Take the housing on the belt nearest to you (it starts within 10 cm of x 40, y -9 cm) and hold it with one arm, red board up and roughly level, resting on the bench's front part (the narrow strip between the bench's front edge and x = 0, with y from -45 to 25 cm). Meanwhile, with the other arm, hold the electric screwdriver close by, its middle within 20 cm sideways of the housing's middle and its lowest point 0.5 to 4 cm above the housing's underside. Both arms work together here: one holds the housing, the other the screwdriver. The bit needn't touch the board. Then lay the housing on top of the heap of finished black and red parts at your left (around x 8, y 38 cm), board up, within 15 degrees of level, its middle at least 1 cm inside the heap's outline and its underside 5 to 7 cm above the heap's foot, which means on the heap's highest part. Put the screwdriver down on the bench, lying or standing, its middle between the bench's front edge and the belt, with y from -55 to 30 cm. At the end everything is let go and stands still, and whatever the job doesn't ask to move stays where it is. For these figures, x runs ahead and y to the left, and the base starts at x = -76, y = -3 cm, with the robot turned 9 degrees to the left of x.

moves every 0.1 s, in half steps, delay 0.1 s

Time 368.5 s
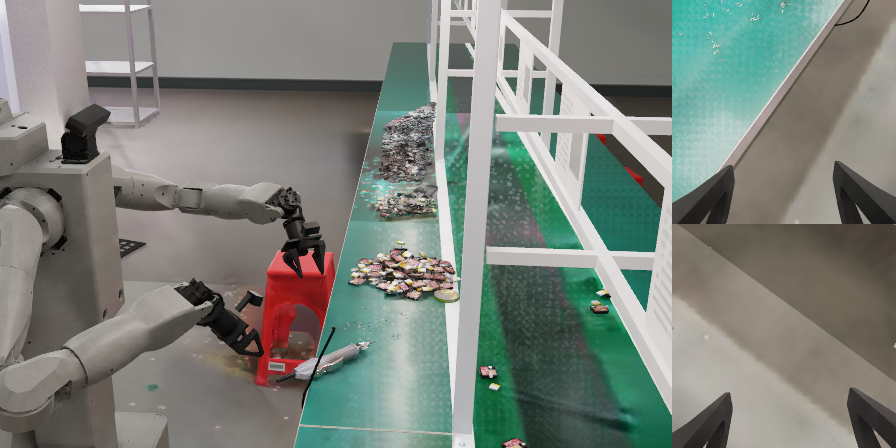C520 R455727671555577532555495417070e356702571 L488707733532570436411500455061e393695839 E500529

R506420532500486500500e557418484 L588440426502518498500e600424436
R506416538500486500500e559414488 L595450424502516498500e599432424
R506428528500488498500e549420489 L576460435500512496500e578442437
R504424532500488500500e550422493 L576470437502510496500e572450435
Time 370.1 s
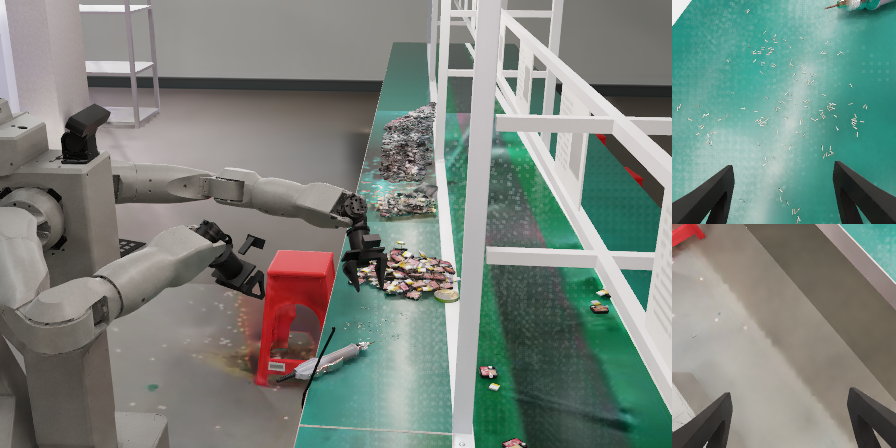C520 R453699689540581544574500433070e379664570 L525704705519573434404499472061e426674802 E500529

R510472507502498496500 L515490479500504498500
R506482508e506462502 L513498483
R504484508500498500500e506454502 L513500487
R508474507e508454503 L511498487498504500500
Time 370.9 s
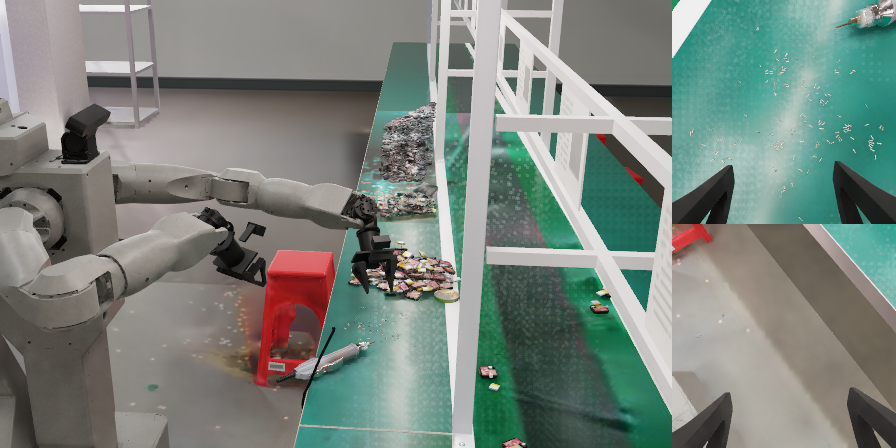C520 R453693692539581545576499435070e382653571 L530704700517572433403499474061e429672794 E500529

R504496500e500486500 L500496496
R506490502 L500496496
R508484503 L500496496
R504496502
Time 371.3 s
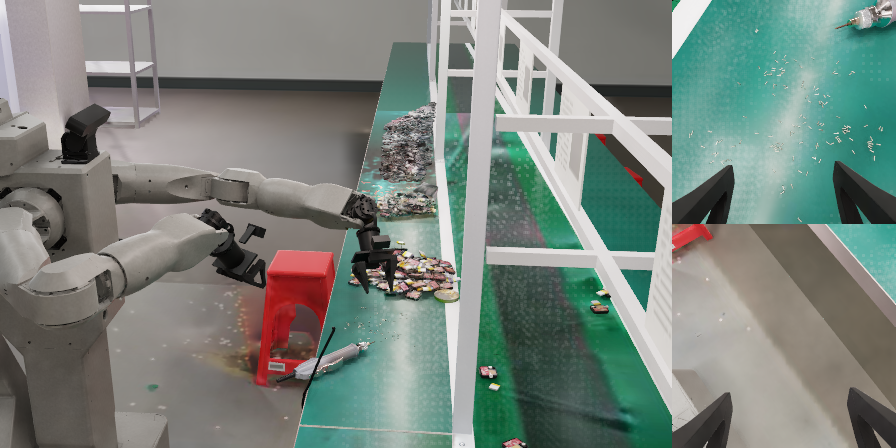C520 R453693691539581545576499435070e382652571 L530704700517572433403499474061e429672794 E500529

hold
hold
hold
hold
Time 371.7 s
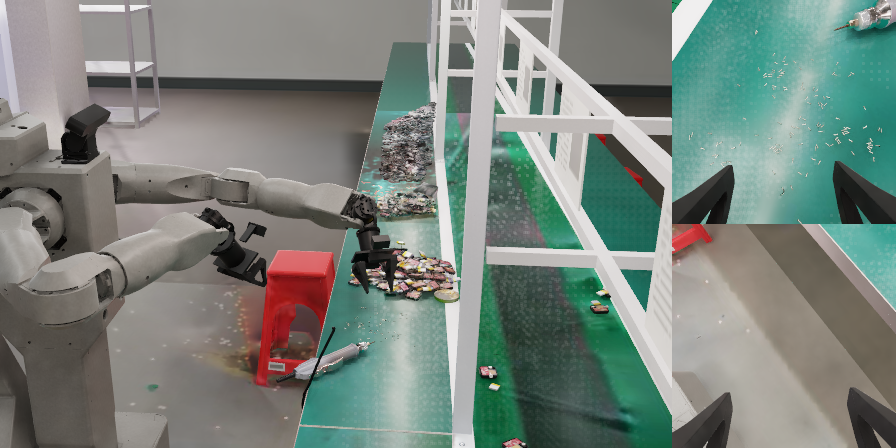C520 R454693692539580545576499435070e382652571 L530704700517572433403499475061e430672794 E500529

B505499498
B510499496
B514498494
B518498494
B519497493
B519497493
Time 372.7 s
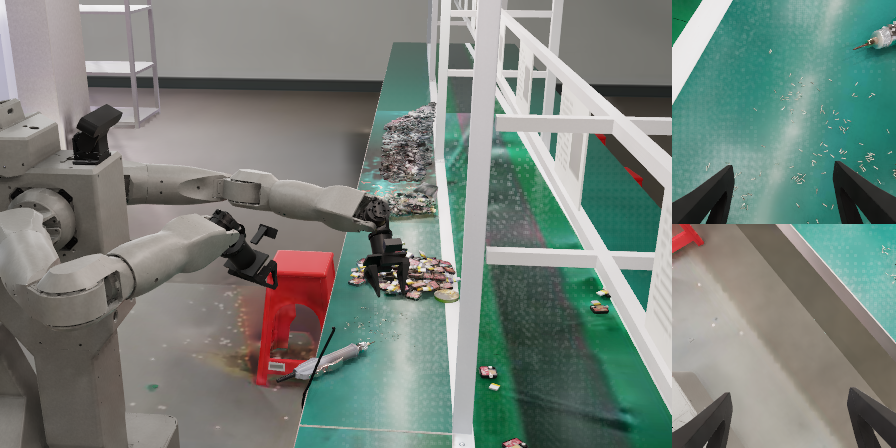C520 R461693688540580544575499433070e387652568 L538703694515572432403499477061e439672790 E500529

B520496492
B520496493
B520496493
B519496493
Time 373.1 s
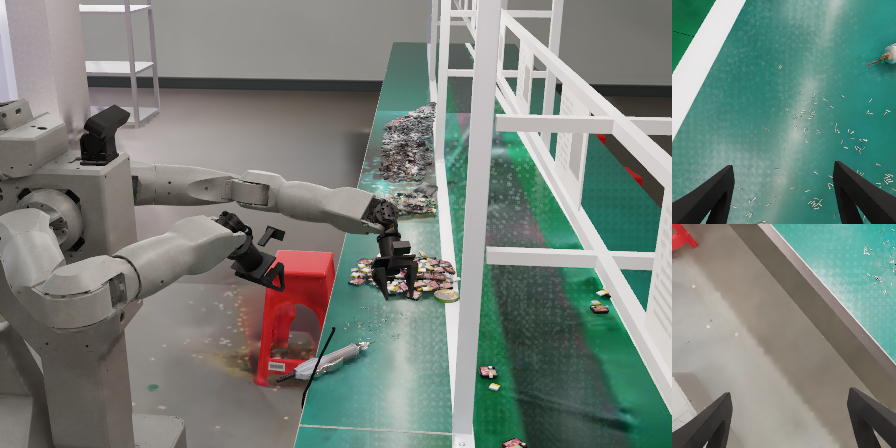C520 R466693684541580543573499432070e390652566 L543703689514572432402499479061e445672787 E500529

B519496493
B519496493
B519496493
B520496492
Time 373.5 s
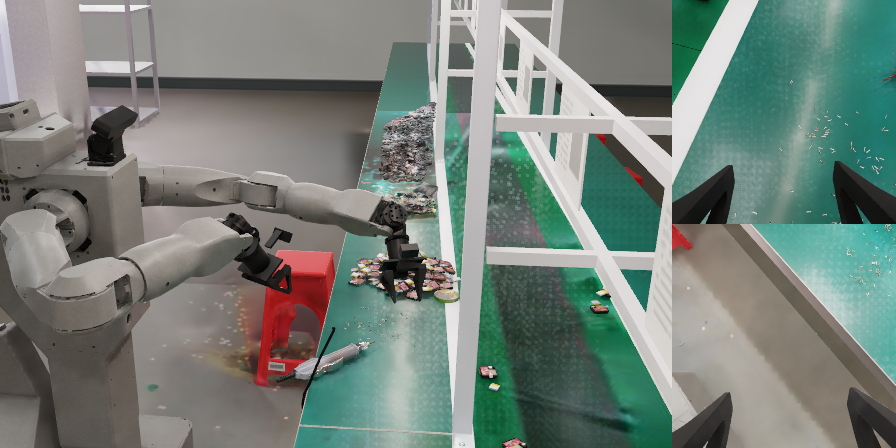C520 R470693681541580543572499431070e392652565 L547703685513572432402499480061e451672784 E500529

B520496493
B520496493
B519496493
B519496493
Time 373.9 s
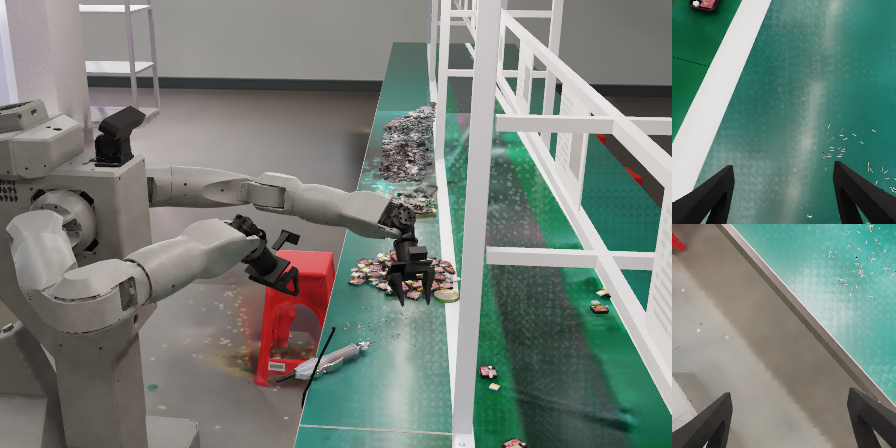C520 R475693678542580542571499430070e395652563 L552703681512572432402499482061e457672782 E500529

B519496492
B519496492
B520496493
B520496493
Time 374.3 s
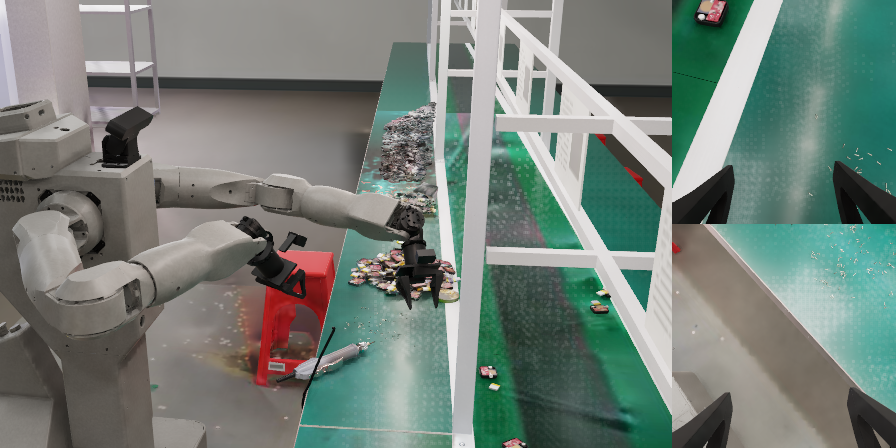C520 R479693675543580541570499429070e398652561 L556703676511572432401499483061e463672779 E500529

B520497493
B520497493
B519496493
B519496492
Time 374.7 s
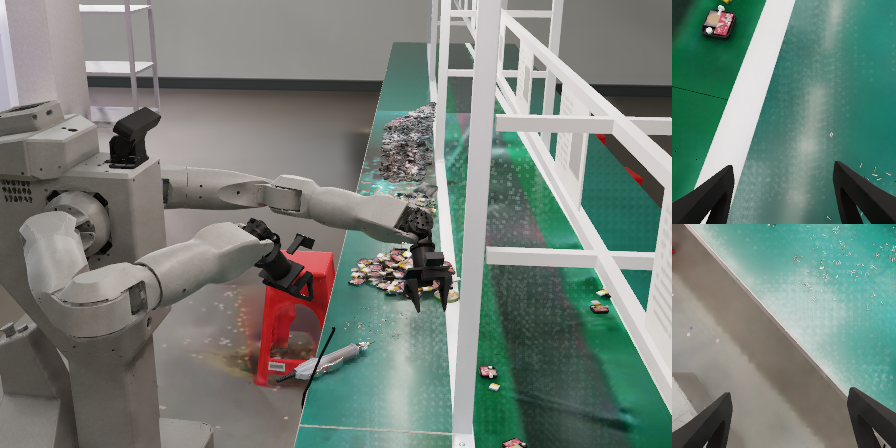C520 R483693672543580541569499428070e400652559 L560703672510572431401499485061e469672776 E500529

B519496492
B520496493
B520496493
B520496493
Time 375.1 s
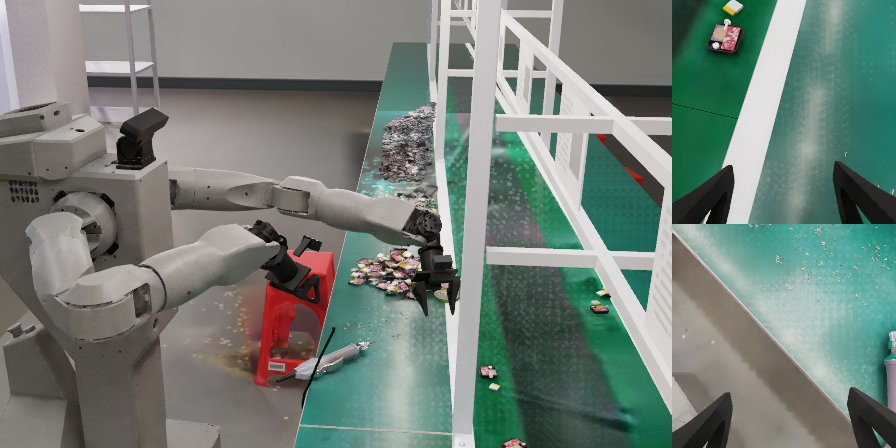C520 R488693668544580540568499427070e403652557 L565703667509572431401499486061e475672772 E500529

B520496493
B520496493
B519496492
B519496492
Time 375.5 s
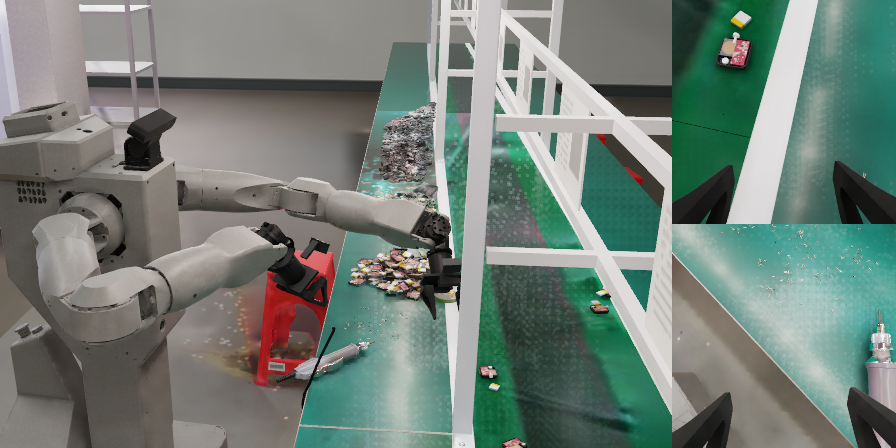C520 R492693665545580539567499426070e405652554 L569703663508572431401499488061e481672769 E500529

B519497493
B519497493
B520497493
B520496493
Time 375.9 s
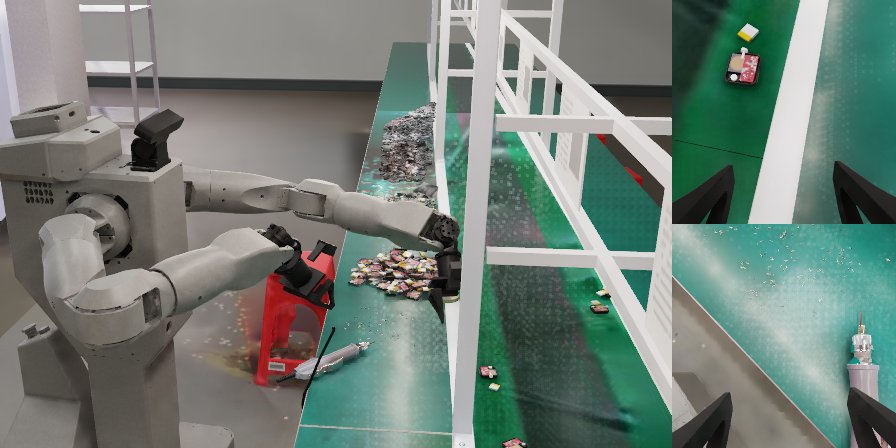C520 R496693661545580539566499425070e408652552 L573703658507572431401499489061e487672766 E500529

B520496493
B520496493
B520496493
B520496493
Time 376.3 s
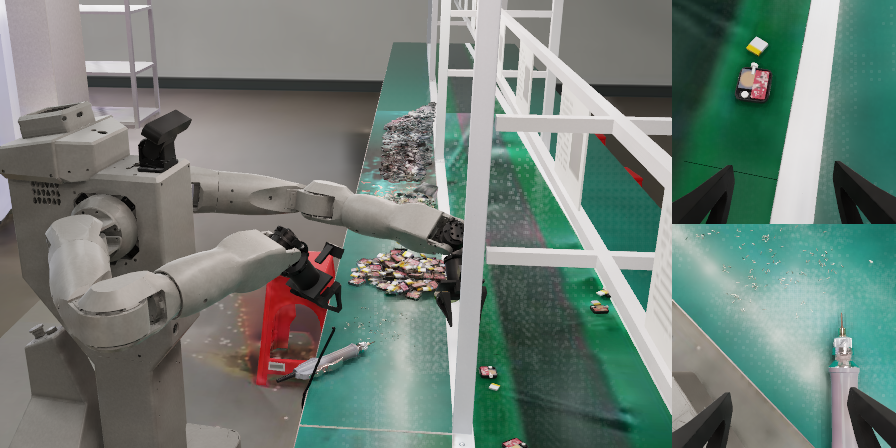C520 R500693658546580538565499424070e410652550 L577703654506572431400499491061e493672762 E500529

B520496492
B519496492
B519496493
B519496493
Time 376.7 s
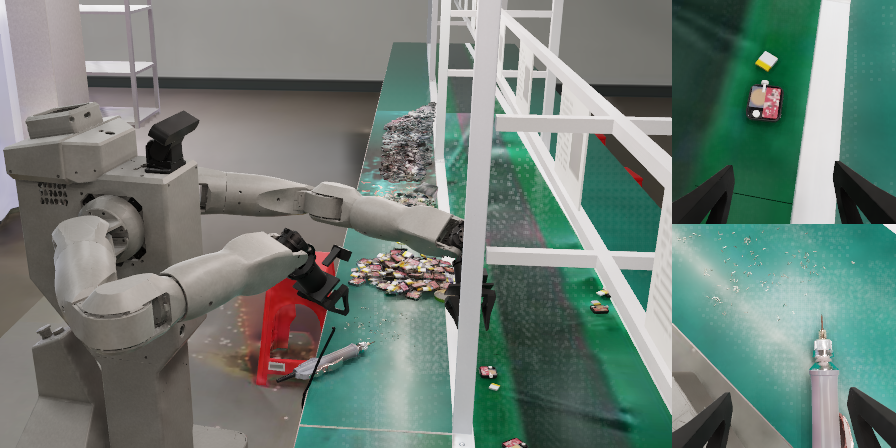C520 R504693654546580537563499423070e413652548 L581703648505572431400499492061e498672759 E500529

B520496493
B520496493
B520497493
B520497492
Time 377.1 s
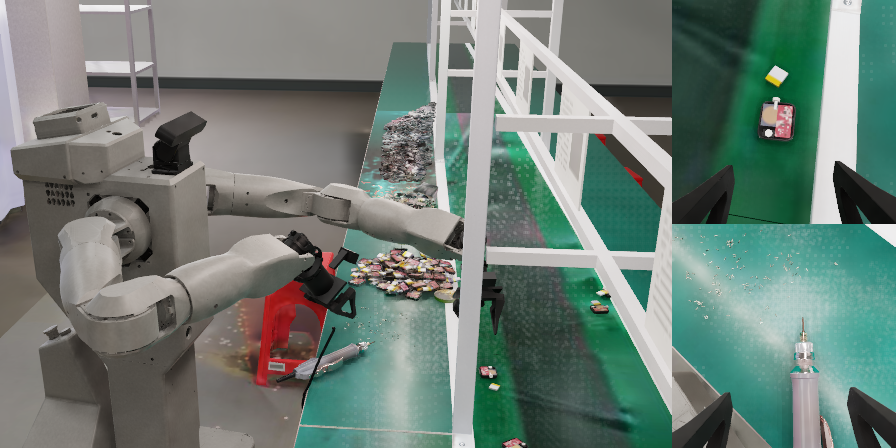C520 R508693650547580537562499422070e415652546 L585703644504572431400499494061e504672755 E500529

B520497492
B519496493
B519496493
B515497495
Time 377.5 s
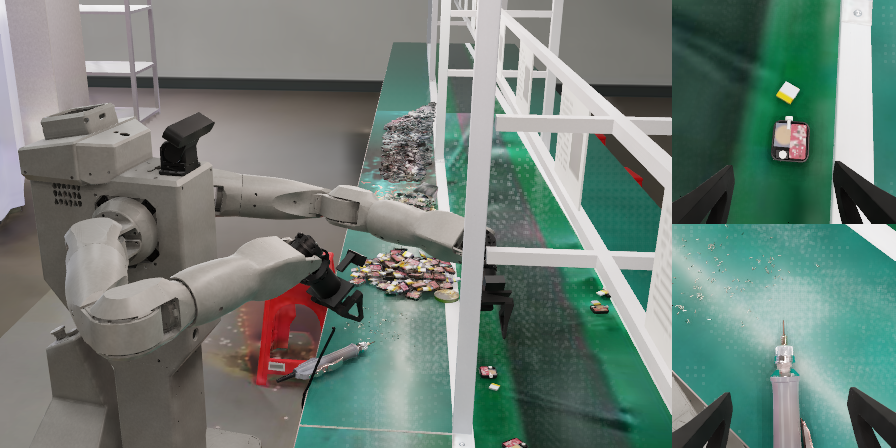C520 R512693647547580536561499421070e417652543 L589703639503572431400499495061e509672752 E500529

B510497497
B505498499
hold
hold
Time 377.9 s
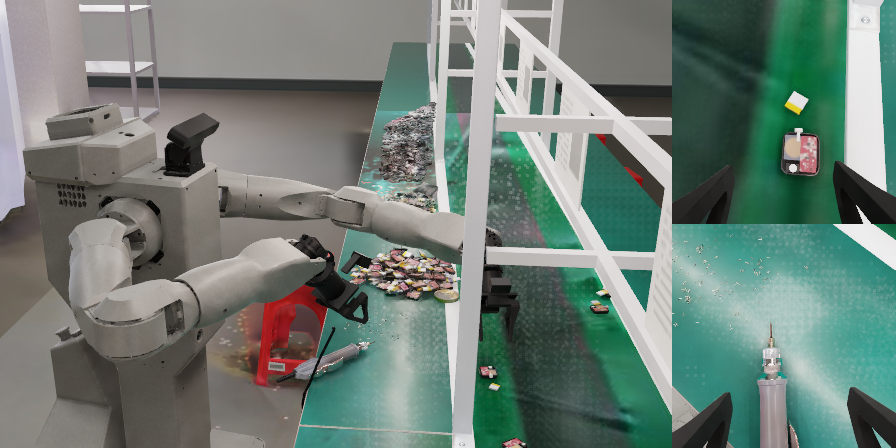C520 R515693645548580535560499420070e419652542 L591703636502572431400499496061e513672750 E500529

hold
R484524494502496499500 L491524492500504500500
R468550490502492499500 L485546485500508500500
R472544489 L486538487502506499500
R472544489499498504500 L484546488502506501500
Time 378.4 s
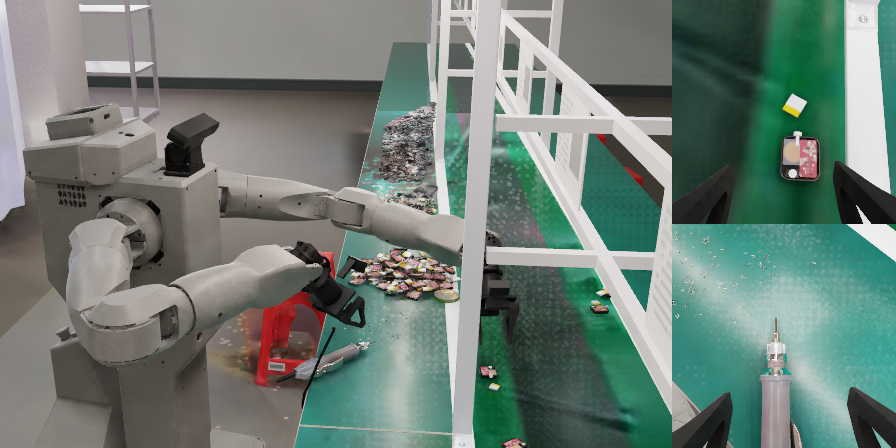C520 R512697644547580538563499422070e416654541 L590706635501572430400501499061e512673749 E500529

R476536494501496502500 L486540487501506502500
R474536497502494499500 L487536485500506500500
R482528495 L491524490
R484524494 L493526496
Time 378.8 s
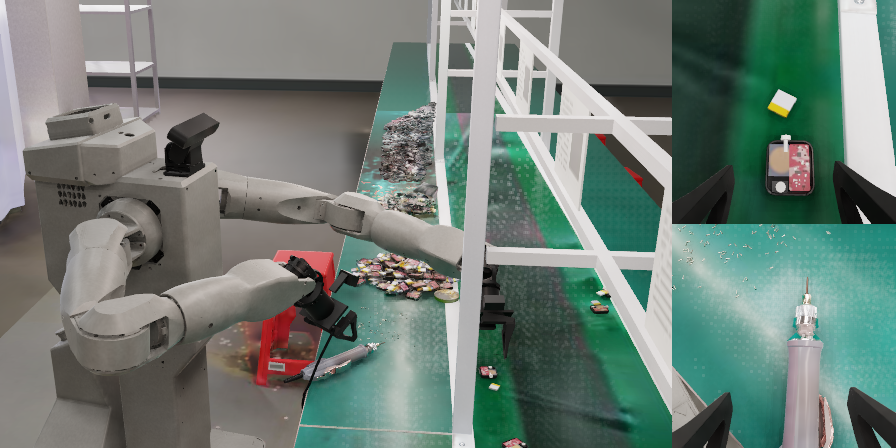C520 R508704643546580539565500424070e412656539 L588713632499572431400501503061e512675747 E500529

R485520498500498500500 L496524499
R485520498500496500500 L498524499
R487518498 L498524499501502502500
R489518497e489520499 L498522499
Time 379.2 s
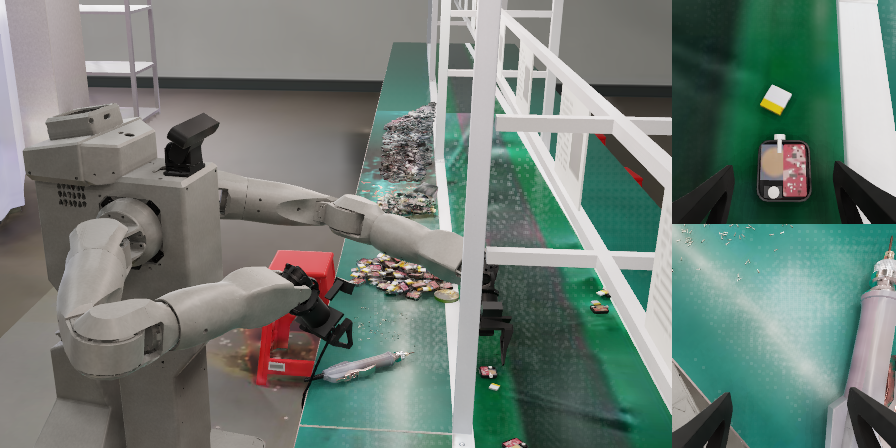C520 R506707642545580540566500425070e409658539 L587716632498572431400501503061e512677746 E500529

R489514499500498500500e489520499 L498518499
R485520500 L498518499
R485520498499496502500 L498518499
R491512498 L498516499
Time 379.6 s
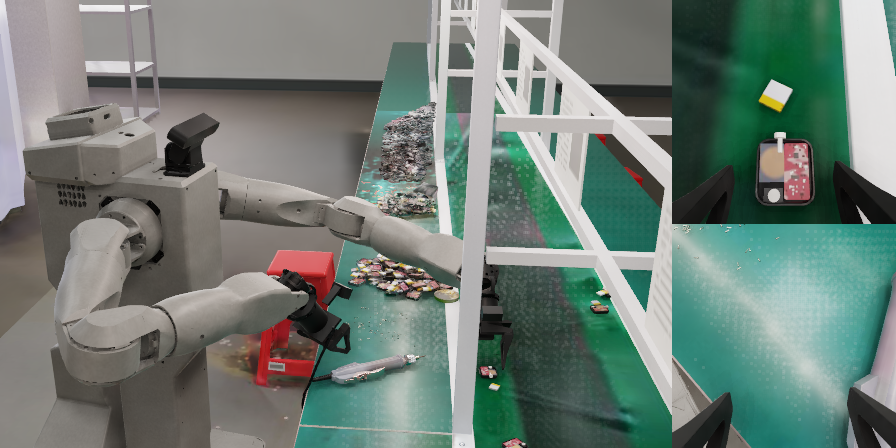C520 R504710642545580540567500425070e408660538 L587718632498572431400500504061e511678746 E500529

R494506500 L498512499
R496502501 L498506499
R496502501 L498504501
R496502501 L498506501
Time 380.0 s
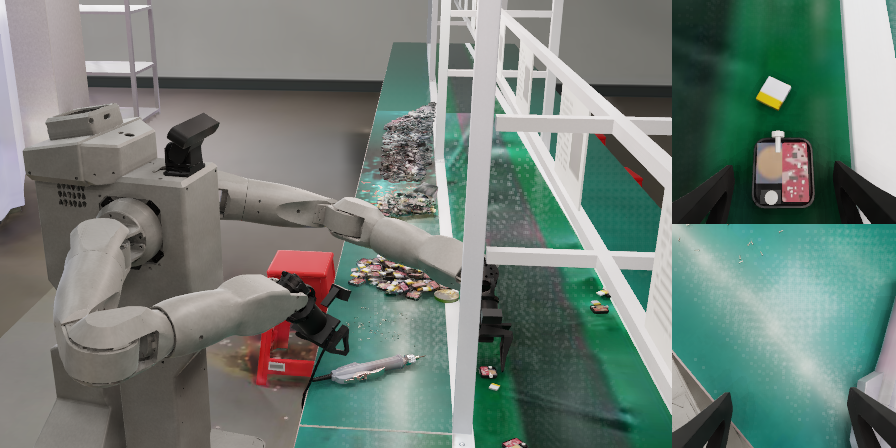C520 R504711641544580541567500426070e407661538 L587720632497572431400500504061e511678745 E500529

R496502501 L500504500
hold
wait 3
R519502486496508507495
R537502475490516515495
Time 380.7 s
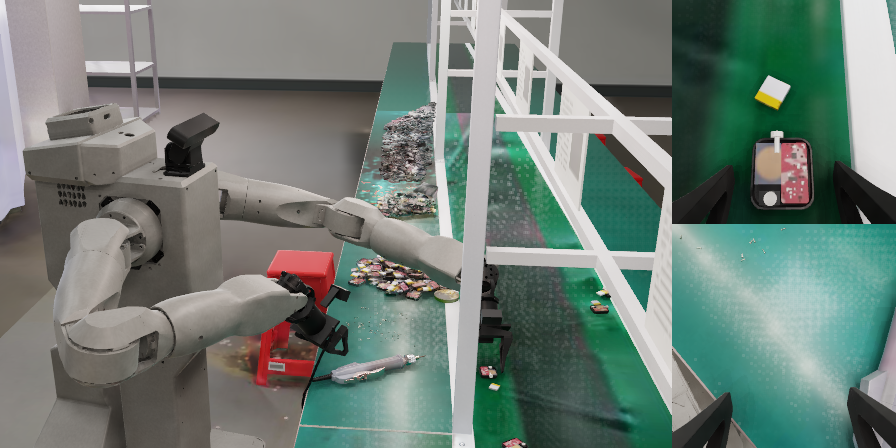C520 R503711641543581540567501426069e408661539 L587720632497572431400500504061e511678745 E500529

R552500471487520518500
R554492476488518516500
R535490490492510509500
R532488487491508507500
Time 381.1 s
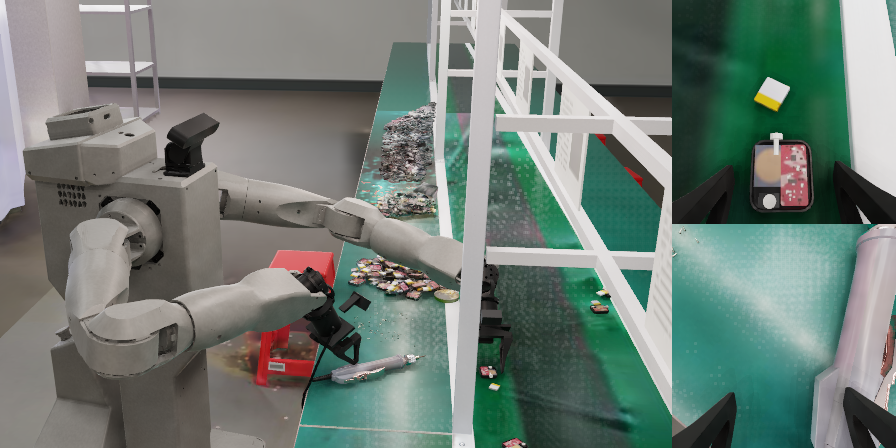C520 R510712635537589528557503418065e415658541 L587720631497572431400500504061e511678745 E500529

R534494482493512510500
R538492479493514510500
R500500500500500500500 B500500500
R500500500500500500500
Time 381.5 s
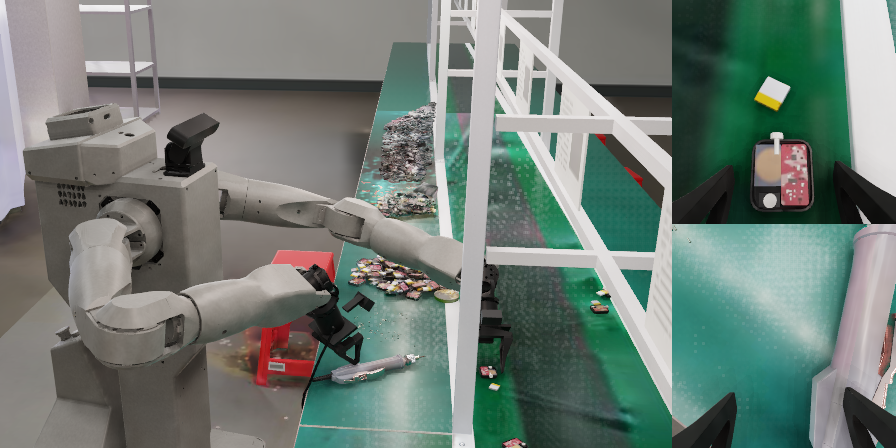C520 R511712635535590526555503417065e418655542 L587720631497572431400500504061e511678745 E500529

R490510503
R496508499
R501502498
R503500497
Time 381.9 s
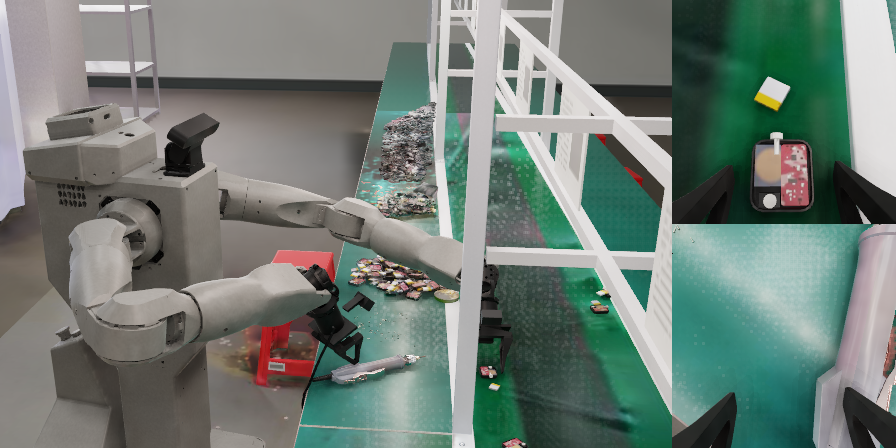C520 R510713636533590527556504417065e418653542 L587720631497572431400500504061e511678745 E500529

hold
R506480500
R509460504
R537460491496506501500
R562468484492510500500
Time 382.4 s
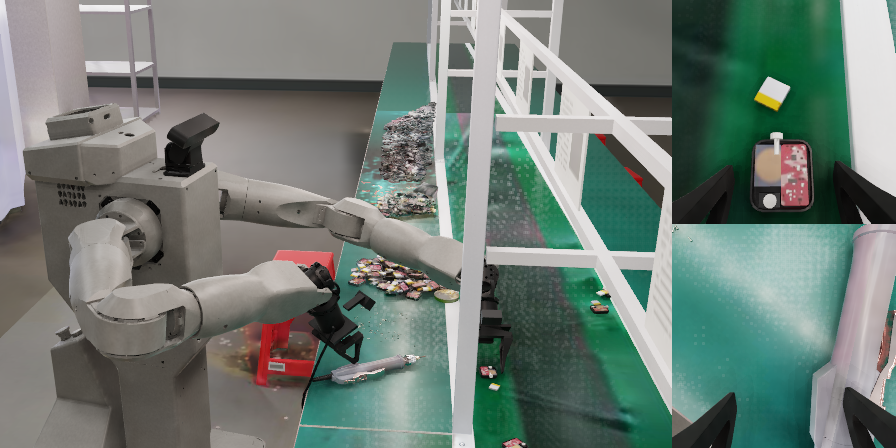C520 R511711635532591526554505416065e419650542 L587720631497572431400500504061e511678745 E500529

R551480488494506500500
R538492493496506501500
R536500494496508501500
R540506488494508502500
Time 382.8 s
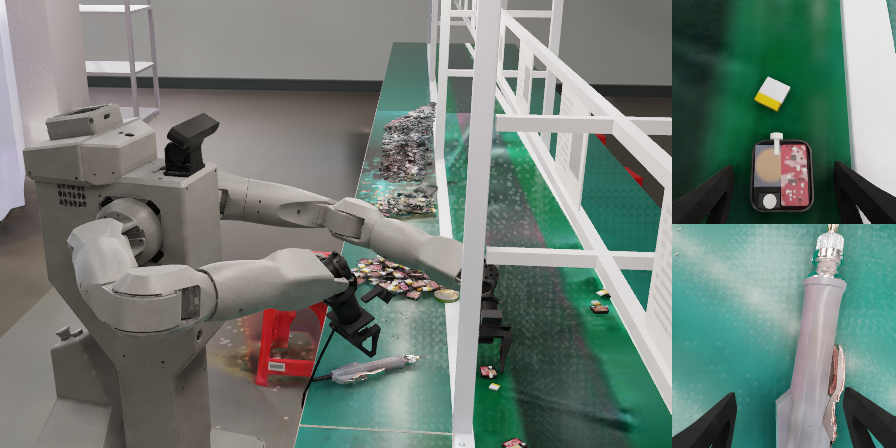C520 R520707632533592520549501413065e426644545 L587720631497572431400500504061e511678745 E500529

R529504498496504501500
R520506503500506500500
R518508503501508498500
R515510502501508498500e506542500
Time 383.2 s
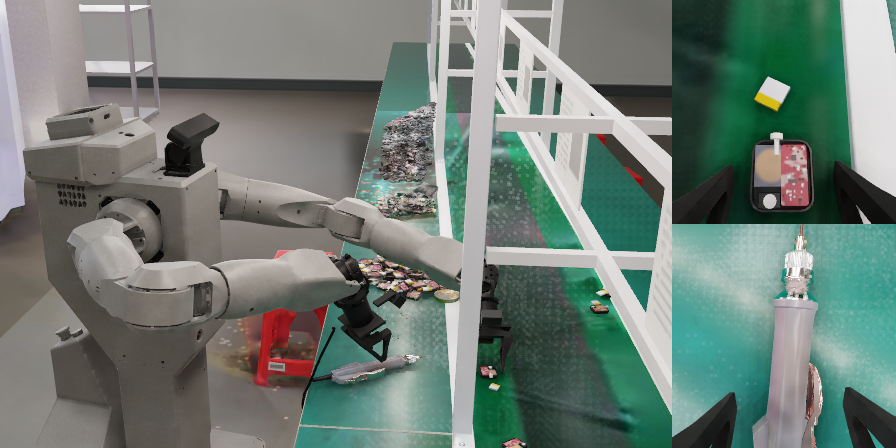C520 R526709631534593516545499411065e430644548 L587720631497572431400500504061e511678745 E500529

R511512503501506498500e504552499
R506522507504506501500e504550499
R502528501503506503500
R506522498502506501500
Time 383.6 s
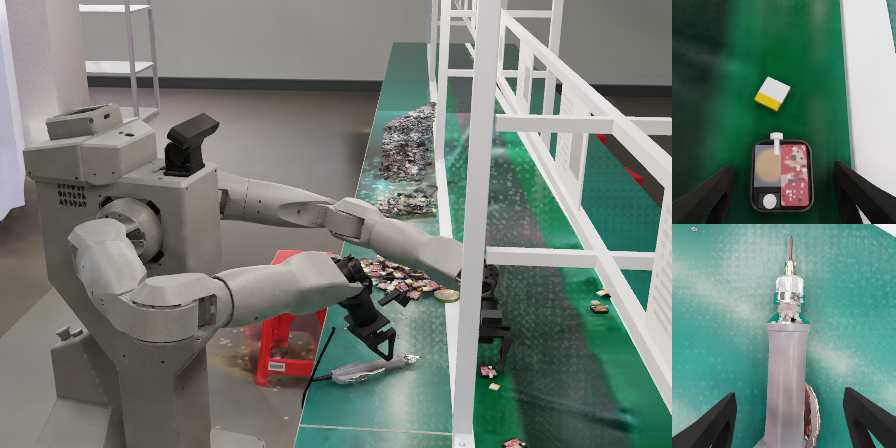C520 R529710632537592516541499409065e431649548 L587720631497572431400500504061e511678745 E500529

R506508500
R505500503e500518500
R503498503e500516500
R498506501
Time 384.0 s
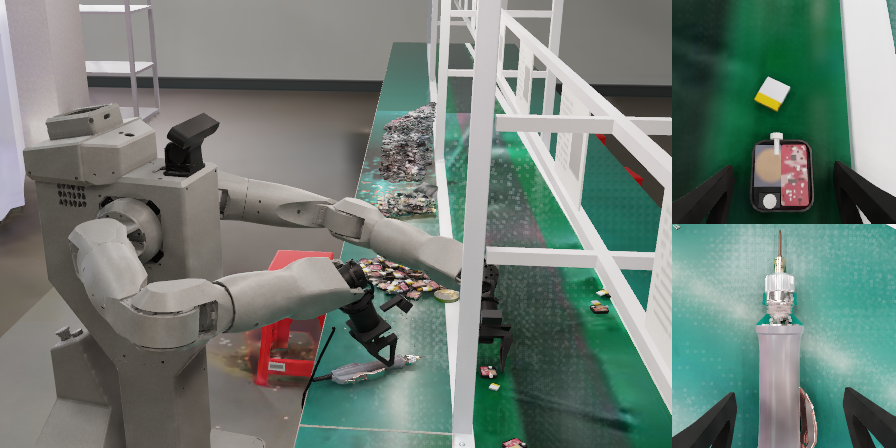C520 R530711631538591515539499408065e431652548 L587720631497572431400500504061e511678745 E500529

R496510499
R496506501
hold
hold
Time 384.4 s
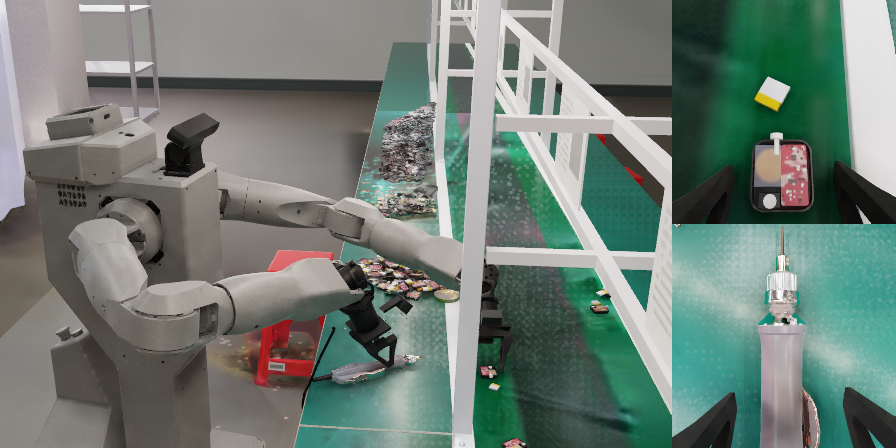C520 R530712631537592515539500408065e431653548 L587720631497572431400500504061e511678745 E500529

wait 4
R499514502500498500500
R497528505500494500500
R497536505
R497534503
R500522500
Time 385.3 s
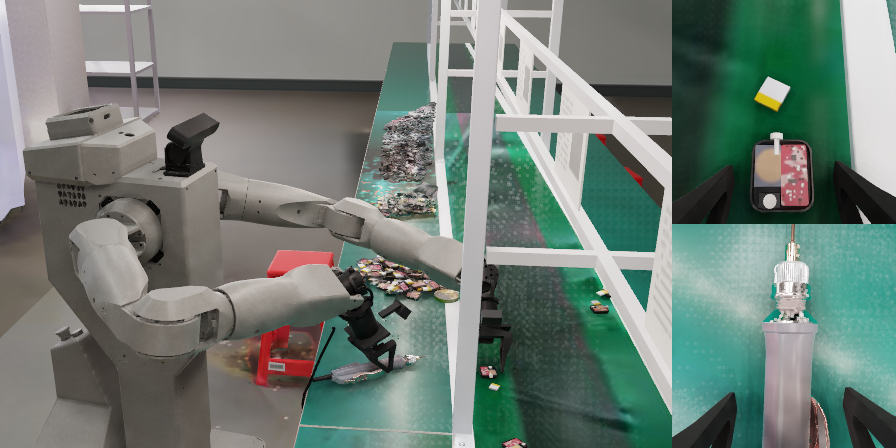C520 R529716632536592516542500409065e431655548 L587720631497572431400500504061e511678745 E500529

R501512502e501520502
R502504501e500516500
R500506500
R499506496498498501462 L500500500500500500461
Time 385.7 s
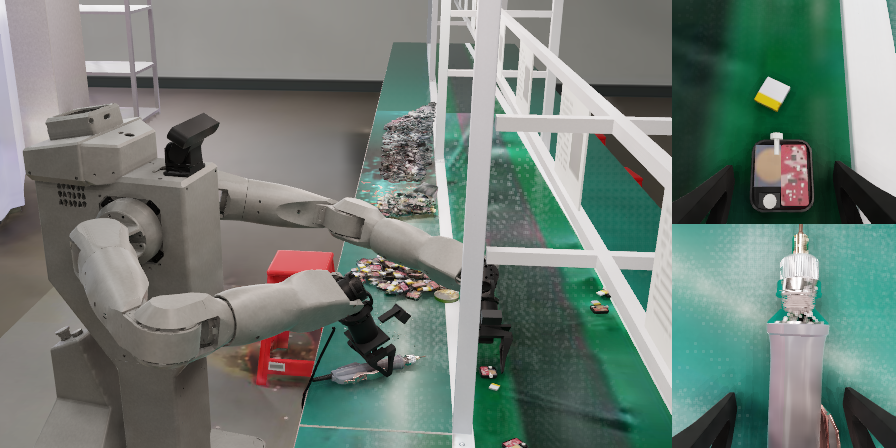C520 R529719633536592518542501409065e431658548 L587720631497572431400500504061e511678745 E500529

R503500495498498499462 L500500500500500500461
R501498498500500500476 L500500500500500500476
R499500502501500502487 L500500500500500500487
R499500502500500500487 L500500500500500500487
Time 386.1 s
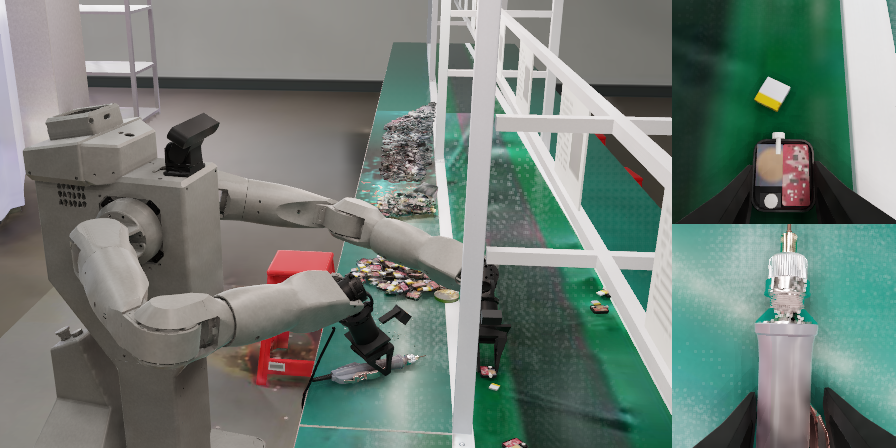C520 R530719632537592516542499409041e431658548 L587720631497572431400500504037e511678745 E500529

R500500500500500500487 L500500500500500500487
R500486500 L500482500
R500472500 L500464500
R500462500 L500448500
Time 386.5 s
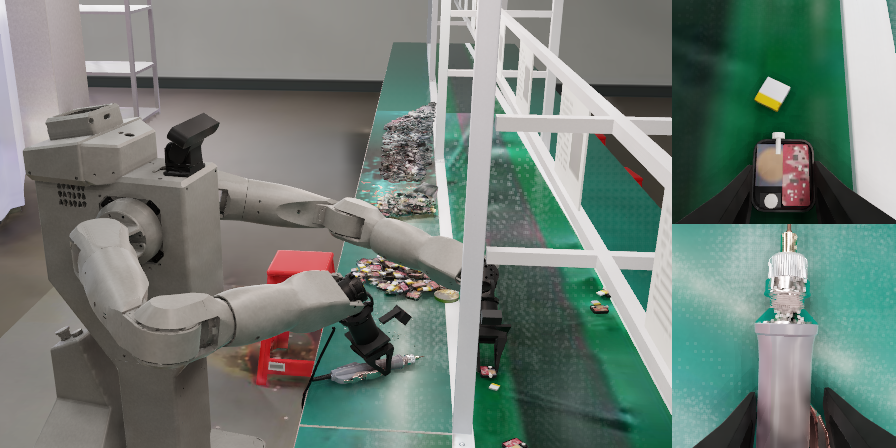C520 R529719632536592516542500409041e431658548 L587720631497572431400500504037e511678745 E500529

R504450499 L502434499
R508458500 L504452501
R510472499 L505476503
R506486500 L501496502
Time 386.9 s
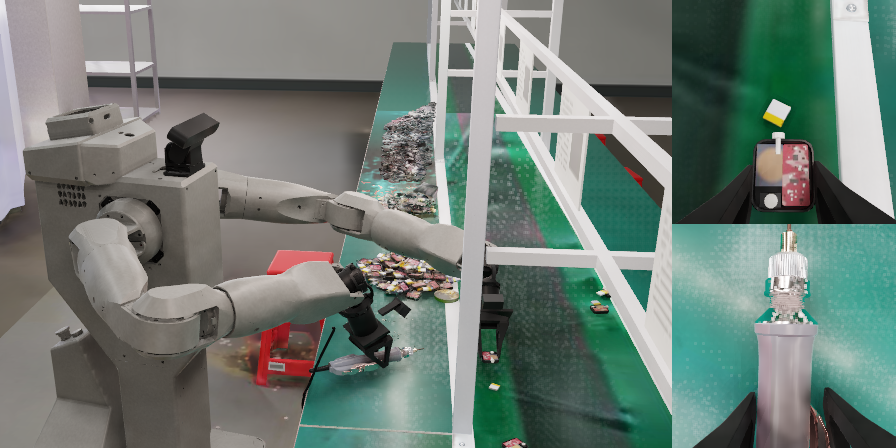C520 R528714632534592517542501409041e431654548 L587710631498572431400501505037e512674746 E500529

R504492499 L497506503
R504492499 L498504501
R504492501
R504492501
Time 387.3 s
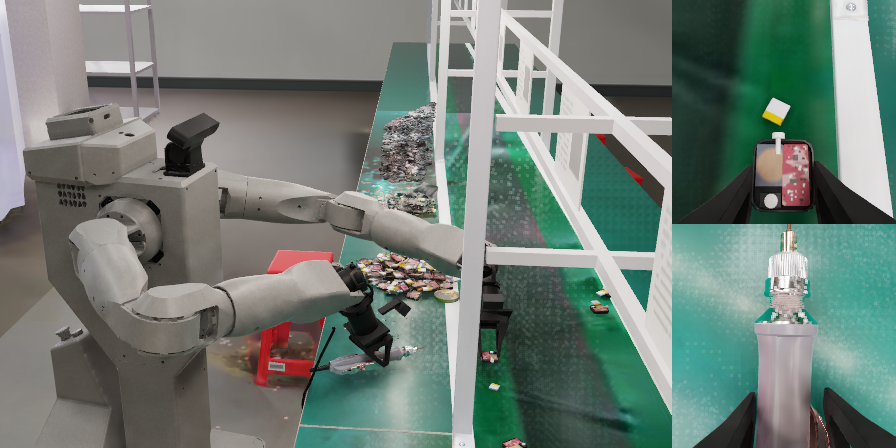C520 R528714632535592517542501409041e431654548 L587711631498572431400501504037e512674746 E500529

R504492501
R502494499
R502496499
hold
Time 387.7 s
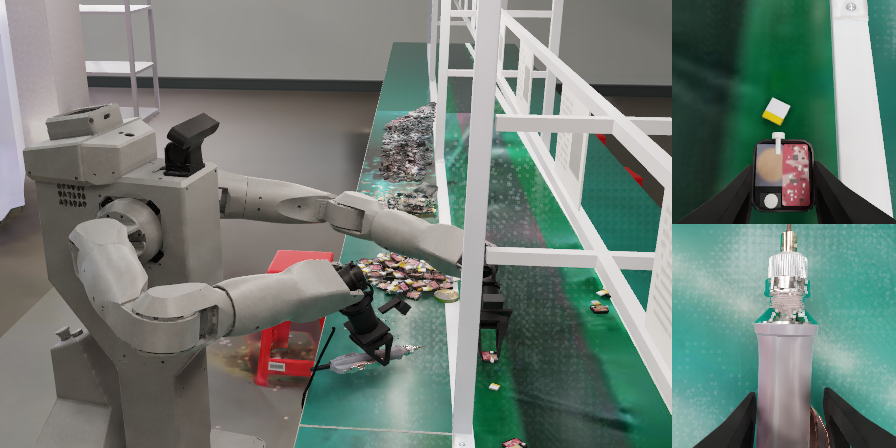C520 R529713632535592516542500409041e431654548 L587711631498572431400501504037e512674747 E500529

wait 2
R501500502 L485498527500496500490
L471496552500492500490
L478500552500494500490
R501500502 L484508561502490499490
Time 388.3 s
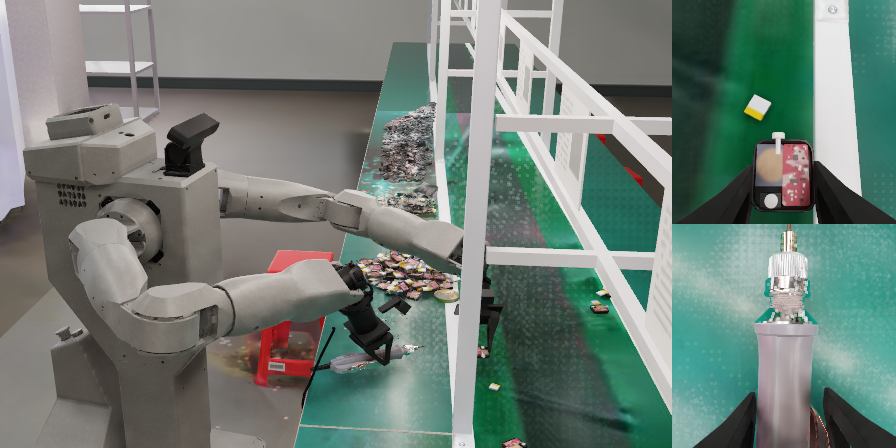C520 R529713632536592516542500409041e431654548 L582709635498572431400500503037e512675754 E500529

R501500504 L477506565502488499490
R502500506 L456500565501492502490
R500500506 L478504548500492500490
R500500506 L482504553500492500490
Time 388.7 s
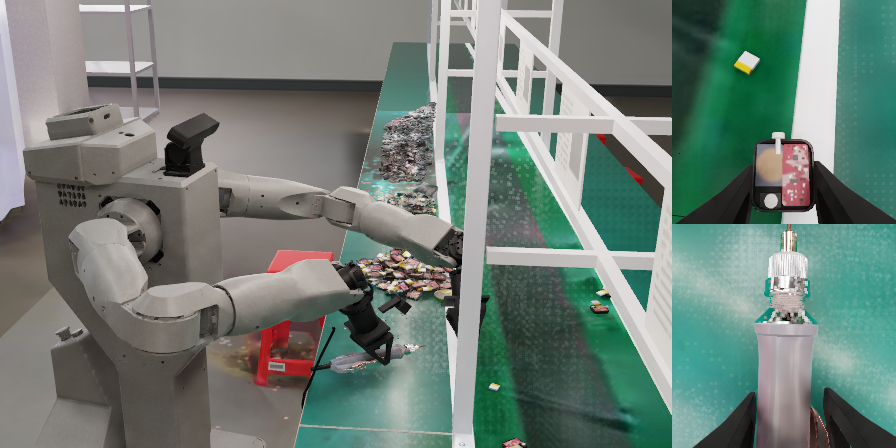C520 R529713632536592516542500409041e432654548 L577709646503573431400500496037e509678768 E500529

R500500506 L473502560502490499490
R500502506 L457500567501490502490
R500502506 L479504550500492500490
R500502506 L479508550502492499490
